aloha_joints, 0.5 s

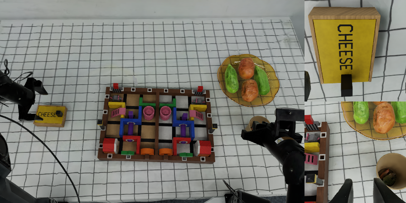R joints -19 42 -43 12 55 -16, 205 -324 239, 66 -7 -75, -10 -99 0, 18. L joints 21 107 -77 -18 66 -58, 354 364 91, 7 -24 -97, 99 -6 9, 89. Camera 0 -2 866, 42 -3 -91, -4 -100 2
[0.372, 1.869, -1.349, -0.314, 1.148, -1.008, 0.88, -0.328, 0.729, -0.746, 0.210, 0.959, -0.284, 0.18]

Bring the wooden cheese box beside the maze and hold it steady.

[0.373, 1.957, -1.332, -0.298, 1.132, -0.977, 0.88, -0.328, 0.729, -0.746, 0.210, 0.959, -0.284, 0.18]
